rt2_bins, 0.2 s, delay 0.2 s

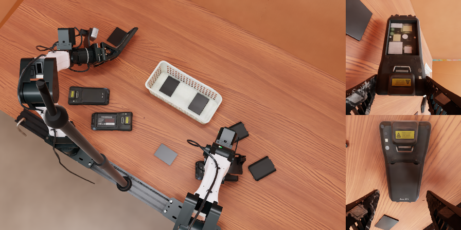R 191 -220 55, 0 0 -100, -87 -50 0, 71. L 364 305 86, 67 -59 -45, 14 -50 85, 74. Camera -54 -205 1394, 24 15 -96, 52 -85 0

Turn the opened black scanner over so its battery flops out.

0 128 128 128 128 128 128 66 124 123 127 155 125 127 113
